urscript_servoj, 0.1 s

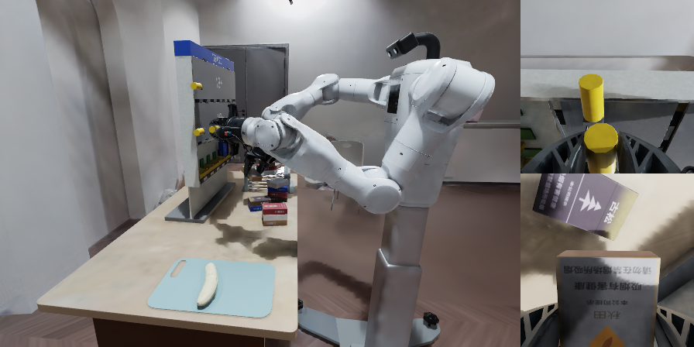R joints 7 -54 -27 -88 -10 12 58, 545 -169 146, 38 -9 -92, 64 74 19, 55. L joints 67 -97 -99 -101 -103 35 40, 609 92 356, 86 -50 -1, 0 0 100, 20. Camera 317 903 447, 17 -95 -27, -98 -17 0
servoj([0.1207, -0.9484, -0.4657, -1.5432, -0.1749, 0.2058, 1.0172]) # right
rq_move(97) # right
servoj([1.1663, -1.7001, -1.7324, -1.7696, -1.8021, 0.6135, 0.7044]) # left
rq_move(197) # left

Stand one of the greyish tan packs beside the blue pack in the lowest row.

servoj([0.1752, -0.8808, -0.4925, -1.6364, -0.3253, 0.1998, 0.9750]) # right
rq_move(117) # right
rq_move(209) # left
